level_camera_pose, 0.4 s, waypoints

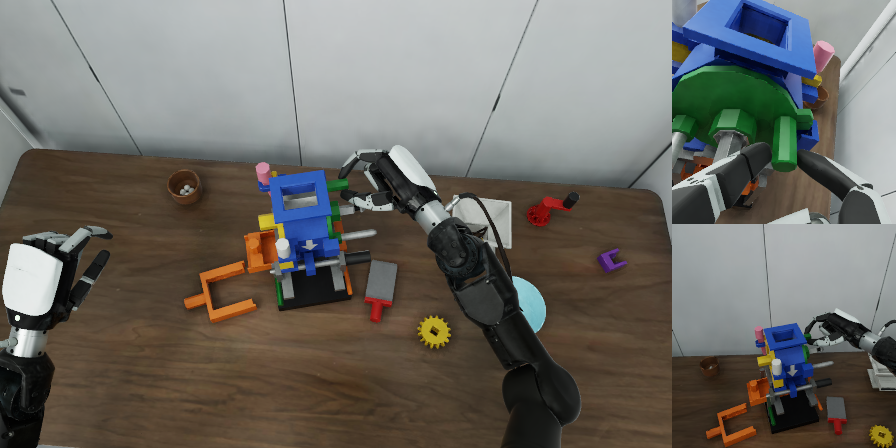R 12 795 462, -87 49 1, -19 -35 92, 17, tips -1 137 179, -6 172 175, -16 123 108, -30 128 112, -51 130 118. L -350 757 334, 51 59 62, 31 -80 52, 21, tips 45 142 167, 43 180 163, 39 129 100, 54 131 101, 76 130 103. Camera 1005, 0 90 44, 100 0 0
R503699366413549501481465592017t500500500i500500500m500500500r500500500l500500500 L413689334551559562531420552021t500500500i500500500m500500500r500500500l500500500

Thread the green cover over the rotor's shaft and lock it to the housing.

R503700366415552492479480596000 L413689334551559562531420552025
